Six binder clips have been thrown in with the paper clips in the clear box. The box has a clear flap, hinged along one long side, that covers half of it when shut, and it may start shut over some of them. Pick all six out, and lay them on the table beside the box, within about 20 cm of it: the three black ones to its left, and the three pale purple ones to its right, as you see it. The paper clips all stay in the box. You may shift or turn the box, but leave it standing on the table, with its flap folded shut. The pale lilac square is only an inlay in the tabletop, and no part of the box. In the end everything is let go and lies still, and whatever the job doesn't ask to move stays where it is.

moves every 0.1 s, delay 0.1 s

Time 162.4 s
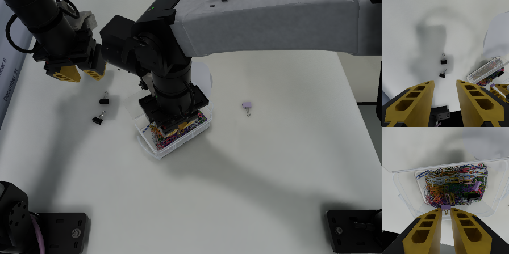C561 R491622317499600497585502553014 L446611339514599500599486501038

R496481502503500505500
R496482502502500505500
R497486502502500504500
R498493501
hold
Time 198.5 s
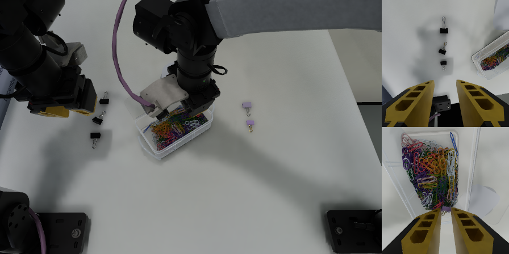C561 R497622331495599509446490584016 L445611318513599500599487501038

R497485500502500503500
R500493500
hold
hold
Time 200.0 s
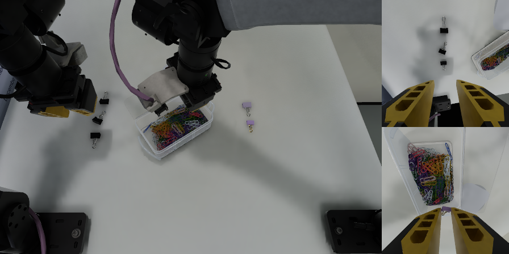C561 R496617331491599511447486584016 L446611318513599500599487501030

R515488491496522500500 L509501510508519491485
R524481486494534501500 L513502514512528486500
R536476479492548501500 L518504518518540481500
R546476474490557501500 L523506520521549477500
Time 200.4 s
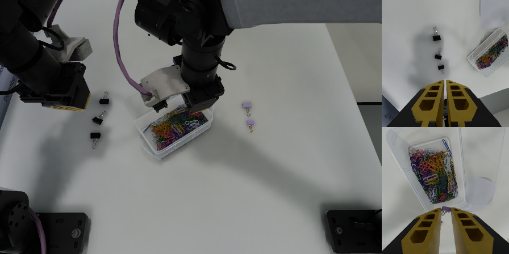C561 R500615329494599509465490593016 L447610322522597505596479483003

R552484469488563501500 L527508521523555475500
R556494468487567500500 L530507523525558473500
R553504469486569500500 L531504523527560471500
R548508470486570501500 L532499524530560470500
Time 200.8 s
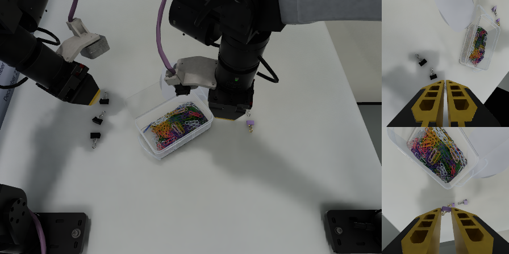C561 R516610320498600503523497597016 L452614328546589504571466438003

R537523475489556502500 L533494526532560468500
R530535480492543503500 L532494522532559467500
R514544489496526504500 L530497514529557468500
R502546497499515505500 L527499506526554469500
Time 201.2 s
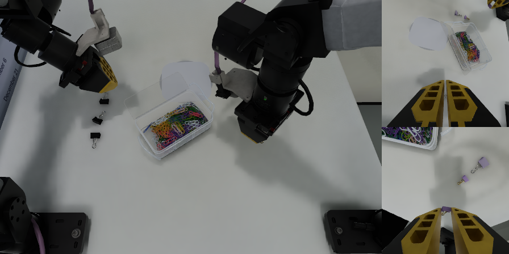C561 R531618311501600493569504573016 L460616340567574493515477404003

R492535505502508506500 L527502501519541475500
R491528507502504505500 L528504499512529481500
R493517505501503504500 L530510497505517487500
R496510503500502503500 L532517498500509491500
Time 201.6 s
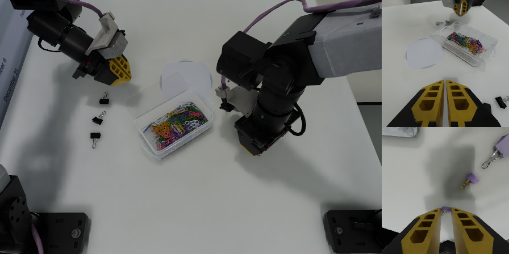C561 R531628311499600493574505567016 L465620346575563479474499403003

R499507501 L527518498498504493500
R501506499 L522516499498501495500
R502506498 L515508499498499496500
R502506498 L510502498497499496500
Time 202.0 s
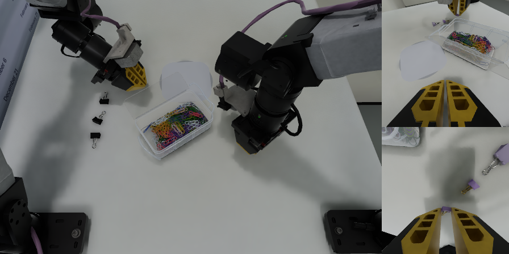C561 R529628312497600495575506566016 L472626347575561475467502406003

R503505498 L508500495495499496500
R503504498 L507500493494499497500
R501502499 L506499493495499497500
L506498493495499497500
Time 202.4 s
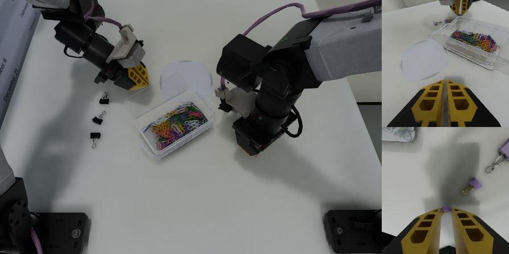C561 R530630311497600493575507566016 L473627348576561476468503405003

L505499493495500497500
L504500493496500498500
L502501494497500499500
L500499495
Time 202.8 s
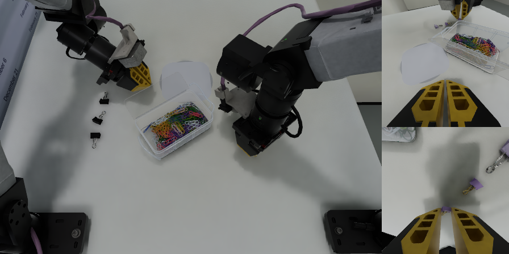C561 R530630311496600493575508565016 L474627347578558475468502405003

L499500496
L499500496
L499500498
hold
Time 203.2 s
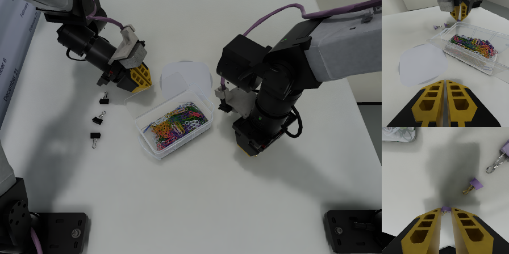C561 R530630311496600493575508565016 L474627346578557475468501405003

hold
hold
R501499500500500500522 L503499495
R500499500500500500522 L507498491
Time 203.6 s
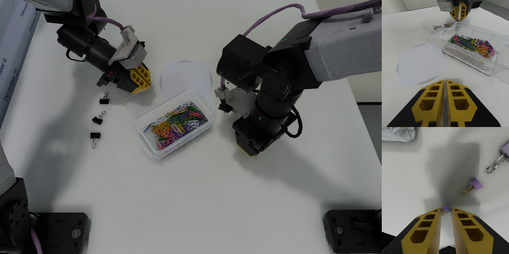C561 R530630311496600493575508565020 L474627345578557474468500405003

R500499500500500500514 L511492488501502500500
L514483490504503500500
R500492500502503500500 L513473495506504499500
R501486500503506500500 L510468495505505499500
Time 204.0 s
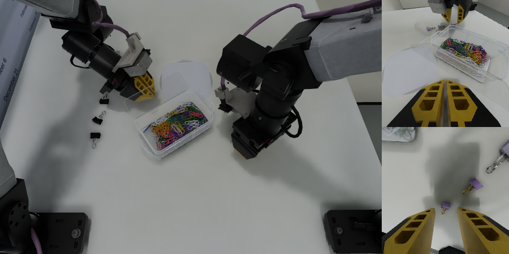C561 R530630311496600493575508565037 L477626340576557470466496406003

R503468502507516501540 L511468491504506501500
R504450505511524502540 L512468487504507503500
R514433510516534502538 L516473482507509507500
R523424515518541500518 L518478479510510511500
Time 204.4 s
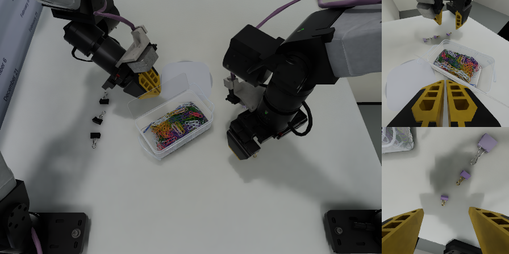C561 R531622311494600498585506552081 L482619335574558466460498408003

R530429515517541499509 L516492478511509516500
R535437514515540497500 L514504477511508519500
R532455511511531496500 L508517486512506519500
R527468509509524496500 L504523496514505518500
